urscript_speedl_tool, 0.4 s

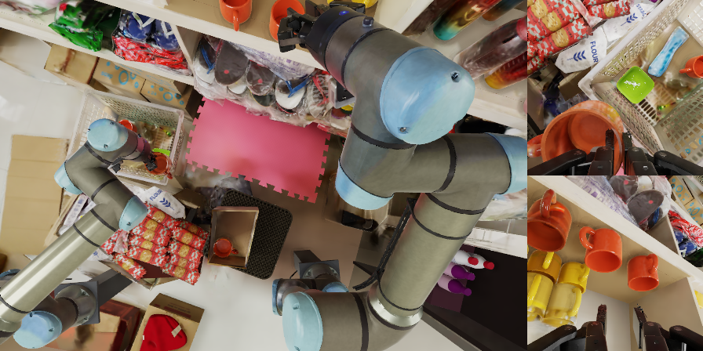R 80 460 296, -26 67 70, -93 0 -36, 29. L -333 987 128, 0 100 -1, -54 1 84, 10. Camera 1202, 4 100 6, 100 -4 0

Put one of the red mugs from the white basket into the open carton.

speedl(in_tool([0.004, 0.004, -0.004, 0.00, 0.00, 0.00]), a=5) # right
rq_move(170) # right
speedl(in_tool([-0.077, -0.276, -0.021, 0.01, 0.02, 0.50]), a=5) # left
rq_move(255) # left
